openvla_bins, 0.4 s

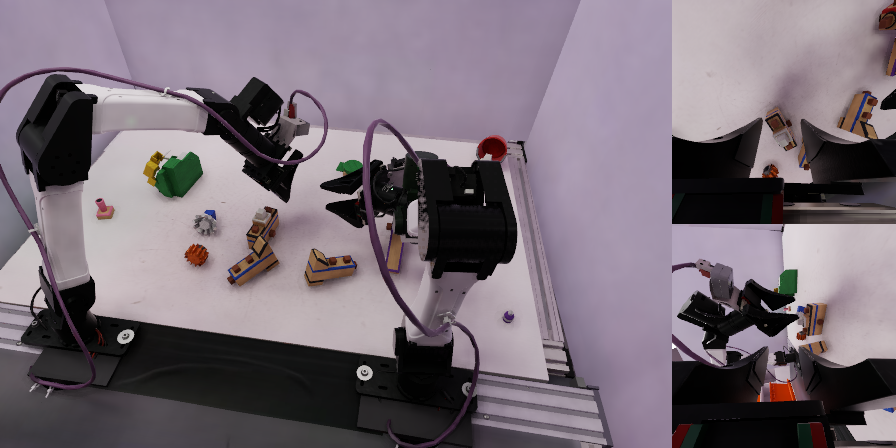R -9 -59 867, -78 -30 55, 17 75 64, 49. L -127 -76 950, 45 37 82, 68 46 -57, 61. Camera 727, 0 -70 -71

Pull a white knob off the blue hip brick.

128 126 121 122 119 139 135 115 136 117 110 90 115 169
